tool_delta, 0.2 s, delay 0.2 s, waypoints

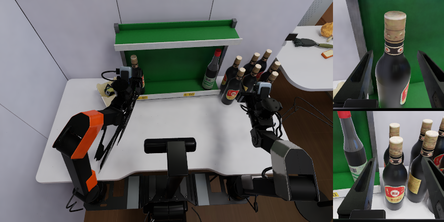R 356 574 507, 3 1 100, 100 0 -3, 53. L -137 590 596, 8 0 100, 100 0 -8, 57. Camera 838, 2 84 54, 100 -2 0

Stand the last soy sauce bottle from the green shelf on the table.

R476501502500492500501 L495497547501499500452
